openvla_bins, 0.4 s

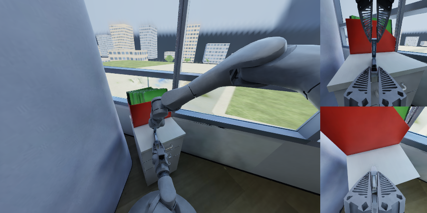R -36 161 709, -10 47 88, 98 -9 15, 22. L -25 283 714, -18 -35 92, 98 -9 16, 26. Base. Camera 637, 1 -84 -54

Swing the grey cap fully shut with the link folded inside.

131 142 121 125 127 126 37 128 128 128 128 128 128 33 128 128 128
